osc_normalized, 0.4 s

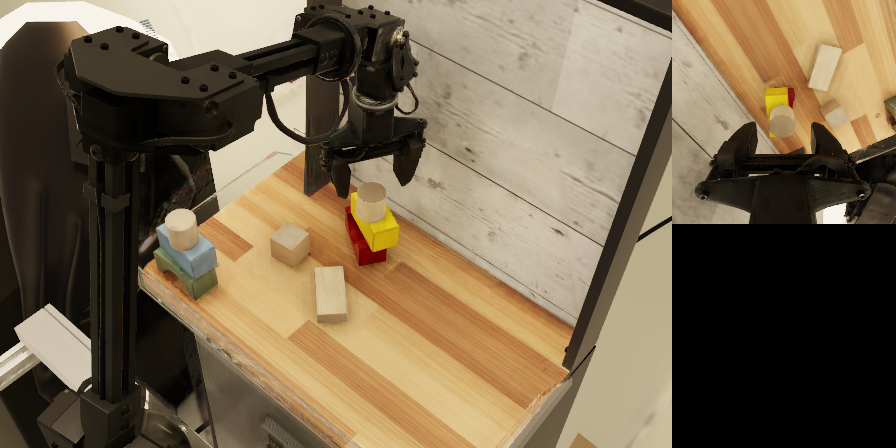R 347 62 115, 0 0 -100, -86 51 0, 51. Camera -99 -299 677, 50 45 -74, 67 -74 0

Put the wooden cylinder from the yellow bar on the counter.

[0.007, -0.006, -0.193, 0.005, 0.015, 0.014, -0.83]
